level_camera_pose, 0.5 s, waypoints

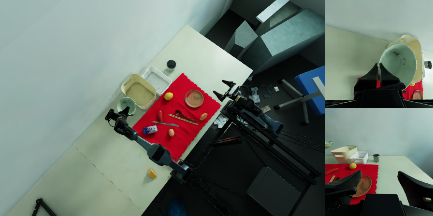R 410 1183 461, -74 19 64, 65 1 76, 100. L -261 1178 265, -19 83 52, 55 -35 76, 4. Camera 1376, 1 97 25, 100 -1 0
R602796365426519564565501576100 L435794316481583552555465576004

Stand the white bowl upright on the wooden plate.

L477786332491584553562463569000
